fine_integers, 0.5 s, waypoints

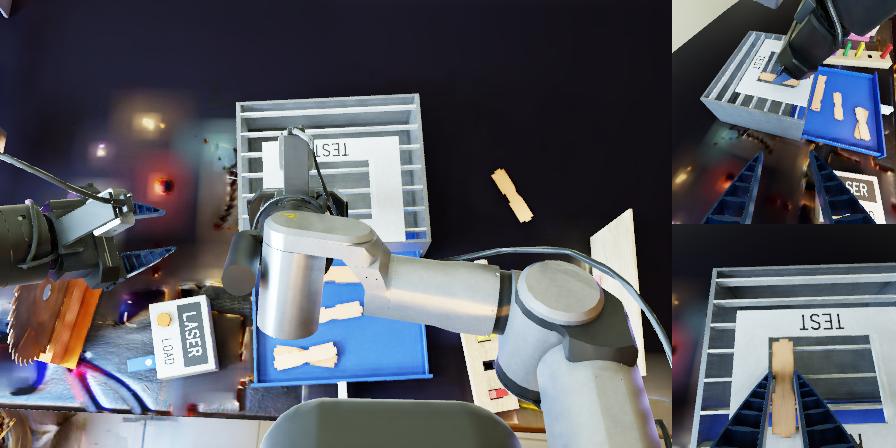R 440 56 115, 57 4 -82, 6 -100 0, 20. L 364 226 187, 28 -75 -60, -94 -34 0, 45. Camera 134 2 1142, 25 1 -97, 2 -100 0
43991,5602,11488,-29803,-957,-9290,2049,36396,22618,18676,19924,-13959,9951,4510

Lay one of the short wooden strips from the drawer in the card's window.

44557,5957,11498,-29785,-980,-9289,1362,36395,22612,18658,19921,-13967,9956,4566
